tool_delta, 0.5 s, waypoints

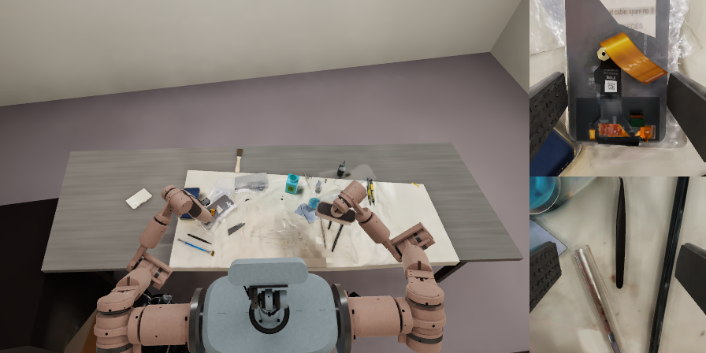R 266 1265 655, 8 94 33, 95 3 -32, 82. L -278 1283 692, 25 94 24, 68 0 -73, 71. Camera 1315, -2 82 57, 100 2 0

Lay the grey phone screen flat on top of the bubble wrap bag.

R497500501500501500460 L500500500500500500511
